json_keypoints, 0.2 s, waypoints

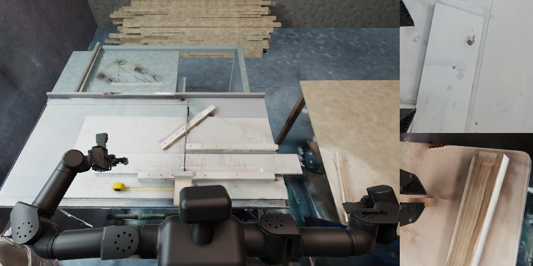R 210 -868 28, 4 -45 -89, 100 9 0, 12. L 389 446 165, 34 7 -94, 20 -98 0, 108. Camera -108 4 1191, 56 0 -83, 1 -100 0
{"right": {"points": [204.5, -813.3, 134.8, 193.7, -869.1, 28.0, 225.5, -866.3, 28.0]}, "left": {"points": [348.1, 437.7, 277.8, 401.5, 383.3, 165.2, 375.6, 508.7, 165.1]}}

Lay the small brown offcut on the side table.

{"right": {"points": [204.3, -812.6, 133.2, 181.8, -869.5, 26.3, 237.1, -864.6, 26.4]}, "left": {"points": [348.3, 437.6, 277.5, 401.8, 383.4, 164.9, 375.9, 508.7, 164.9]}}
